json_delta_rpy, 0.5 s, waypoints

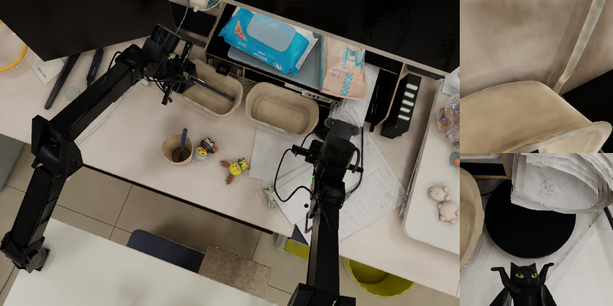R 486 -290 71, 66 -2 -75, -2 -100 0, 21. L 558 90 34, 31 -42 -85, 90 -14 40, 11. Camera 174 -139 1044, 22 7 -97, 33 -94 0

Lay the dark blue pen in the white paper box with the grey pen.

{"right": {"position": {"x": 41.9, "y": -0.5, "z": -24.5}, "rotation": {"roll": 0.0, "pitch": 0.3, "yaw": 0.0}, "grip": 0.00}, "left": {"position": {"x": -0.6, "y": -0.1, "z": 24.7}, "rotation": {"roll": 0.2, "pitch": -0.3, "yaw": -0.2}, "grip": 0.22}}
